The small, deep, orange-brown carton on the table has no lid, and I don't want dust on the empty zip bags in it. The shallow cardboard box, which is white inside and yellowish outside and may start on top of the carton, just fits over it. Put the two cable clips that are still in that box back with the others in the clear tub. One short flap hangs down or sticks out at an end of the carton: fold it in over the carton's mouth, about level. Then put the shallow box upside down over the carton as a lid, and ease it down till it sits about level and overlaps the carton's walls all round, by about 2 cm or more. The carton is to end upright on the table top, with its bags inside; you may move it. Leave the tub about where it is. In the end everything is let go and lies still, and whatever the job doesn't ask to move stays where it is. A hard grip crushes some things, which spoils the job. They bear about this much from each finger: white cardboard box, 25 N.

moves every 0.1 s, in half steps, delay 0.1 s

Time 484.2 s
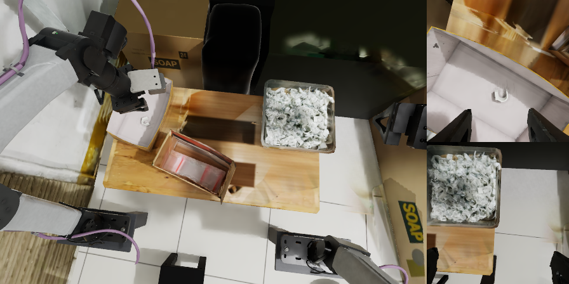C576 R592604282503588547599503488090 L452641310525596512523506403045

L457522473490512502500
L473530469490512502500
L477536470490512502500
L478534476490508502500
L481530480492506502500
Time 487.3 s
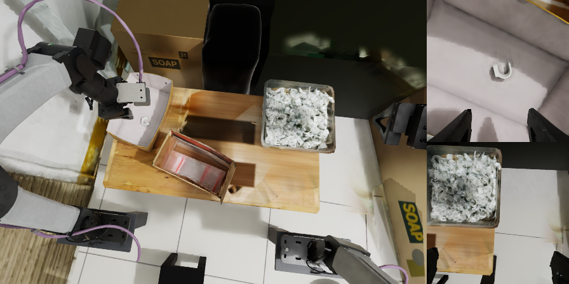C576 R592604282503588547599503488090 L442652308521598506513503401046

L501496494
L501496496
L501496496
L501496496
L502496498
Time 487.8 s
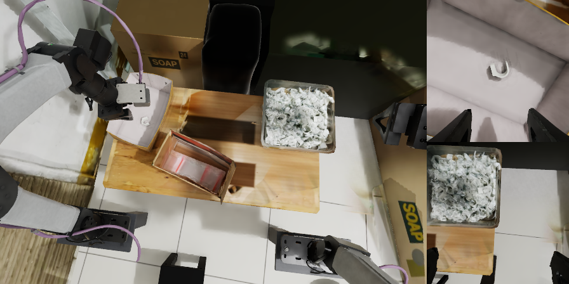C576 R592604282503588547599503488090 L442652307521598505513502401046

L502496498
L506524499
L510552498500498498500
L514572499
L517574504
L520560514505498497500
L522546518507500496500
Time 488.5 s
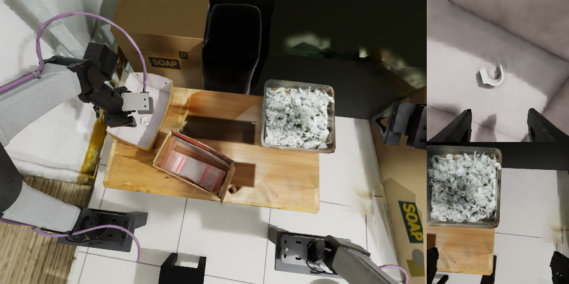C576 R592604282503588547599503488090 L441663306521598502514499401046

L522536516507500496500
L519530512505500497500
L516528507
L515518505
L515518503
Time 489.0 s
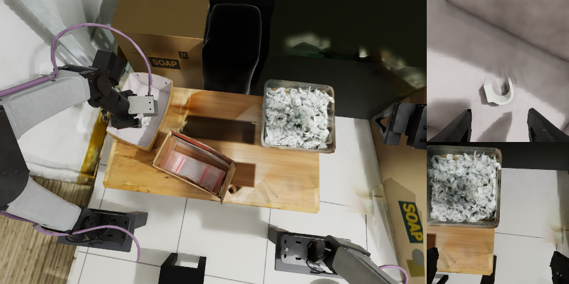C576 R592604282503588547599503488090 L443668307521598505514502401046

L515518503
L515524501
L514526499
L514520499
L512512499
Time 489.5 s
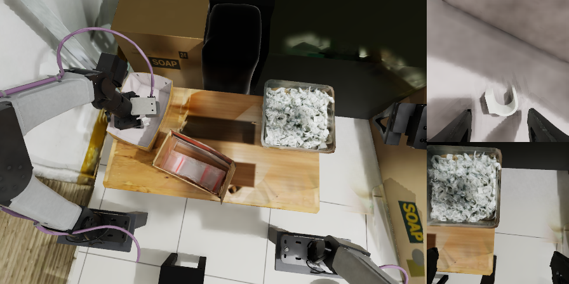C576 R592604282503588547599503488090 L444672308521598505514502401046

L512506499
L512506497
L511506495
L509506496
L509506496
L510506498
L510506498
L510504498
L510506498
L509506496
L509506496
L509506496
L509504496
L510504498
L509504496
L508504498
L508504498
L508504498
L508504498
L508504498
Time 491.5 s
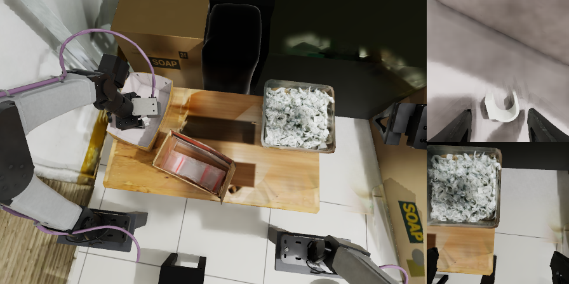C576 R592604282503588547599503488090 L444672308522597506514503401046

L506504499
L504502499
hold
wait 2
L500500498500500500495
L500500498500500500495
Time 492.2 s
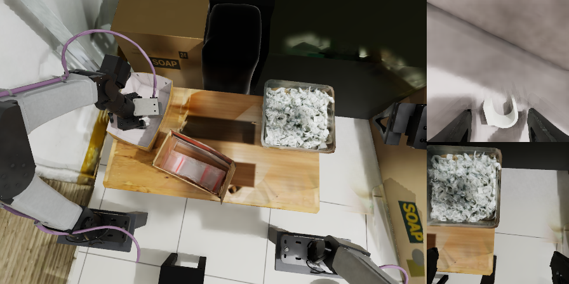C576 R592604282503588547599503488090 L445672308522597505514502401044

L500500498500500500493
L500500500500500500493
L500498500500500500493
L500498500500500500493
L500498500500500500493
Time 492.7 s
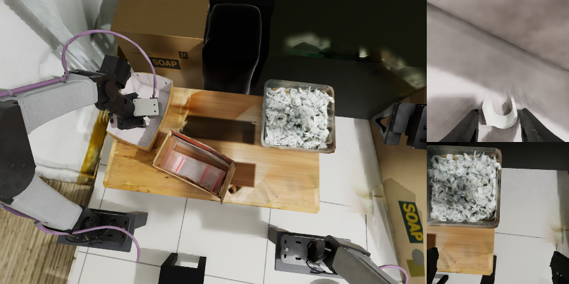C576 R592604282503588547599503488090 L445673307522597505514502401031

L500498500500500500493
L500498500500500500493
L500498500500500500493
L500498500500500500493
L500498500500500500495
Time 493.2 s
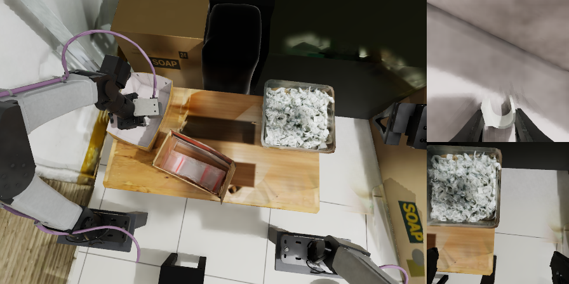C576 R592604282503588547599503488090 L445673307522597505514502401024

L500500500500500500495
L500500500500500500506
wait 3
L494462499
L485424499
L491378498503494495500
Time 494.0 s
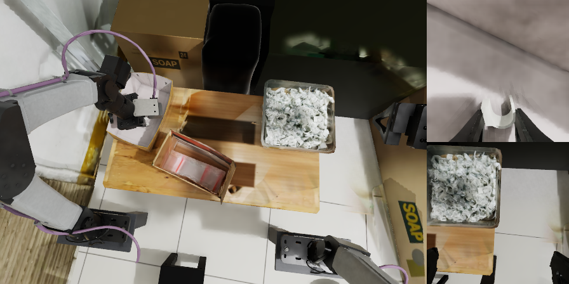C576 R592604282503588547599503488090 L445671306522598503514499401024

L500340502508490492500
L529338493508484490500
L553352480504482489500
L569394470498482490500
L579424466496484491500
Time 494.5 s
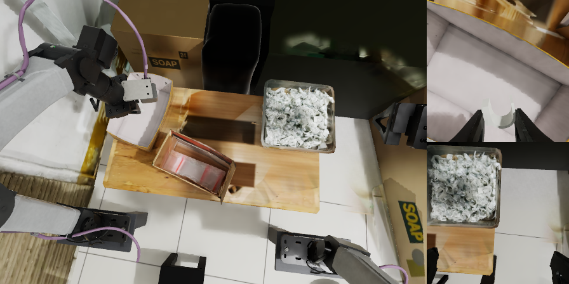C576 R592604282503588547599503488090 L454643306528596510521505402024

L572440476496482493500
L551450489501484494500
L556450496505484493500
L565454498507484492500
L579452497508484492500
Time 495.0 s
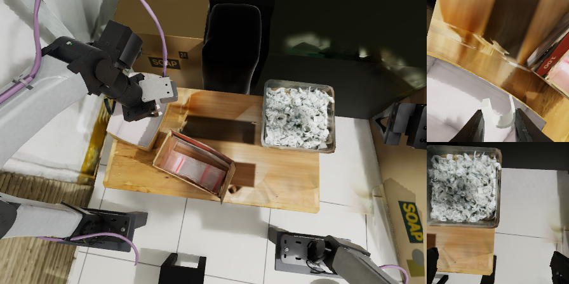C576 R592604282503588547599503488090 L466638302529595509526501404024

L564460502509486494500
L561468507509482496500
L566476510509482496500
L578478511511480495500
L567482514511484495500
